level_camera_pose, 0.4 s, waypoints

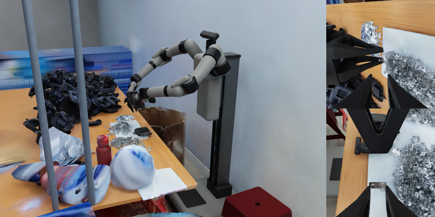R -191 726 1943, 25 72 -65, -93 0 -35, 19. L -176 683 1893, -25 71 66, 24 71 -67, 19. Camera 832, 0 34 94, 100 0 0
R452682736525572435407500465019 L456671723475571566524571433019

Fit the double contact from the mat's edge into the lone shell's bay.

R452680735524571434406500465013 L455673726474571565524570433020
